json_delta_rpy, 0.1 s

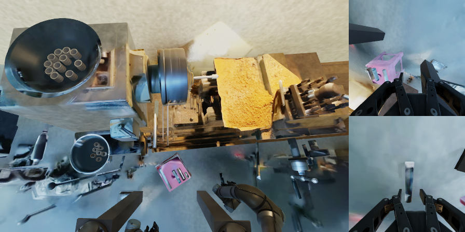R 126 -528 36, 17 16 -97, -20 97 12, 54. L -101 113 422, 31 -2 -95, -50 85 -18, 54. Camera 343 -60 1646, 27 2 -96, 1 -100 -1

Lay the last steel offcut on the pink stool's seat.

{"right": {"position": {"x": 0.7, "y": 0.2, "z": -4.5}, "grip": 0.61}, "left": {"grip": 0.61}}
